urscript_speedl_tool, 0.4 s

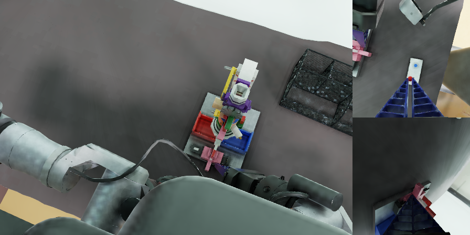R 104 866 168, -56 71 43, -79 -61 -3, 0. L 11 807 53, 42 91 -3, -8 0 -100, 9. Camera 892, 0 95 33, 100 0 0

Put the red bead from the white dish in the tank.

speedl(in_tool([0.000, 0.000, 0.000, 0.00, 0.00, 0.00]), a=5) # right
rq_move(255) # right
speedl(in_tool([-0.038, -0.088, -0.067, -0.02, 0.17, 0.03]), a=5) # left
rq_move(247) # left
